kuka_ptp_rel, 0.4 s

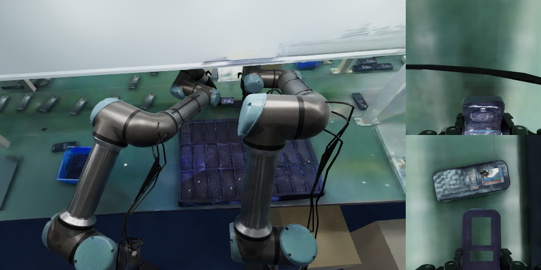R joints 82 -53 82 -119 -90 -96, 708 -270 55, 0 -1 -100, -100 3 0, 46. L joints 58 -32 57 -131 -115 55, 760 -139 28, 0 -50 -87, 100 0 -1, 46. Camera -120 -21 1028, 55 -2 -83, -6 -100 -2

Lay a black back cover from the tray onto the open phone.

R: GRIP(6.3)
L: PTP_REL {A1 -0.95, A2 2.27, A3 -4.43, A4 1.97, A5 0.12, A6 -0.46}
L: GRIP(5.5)
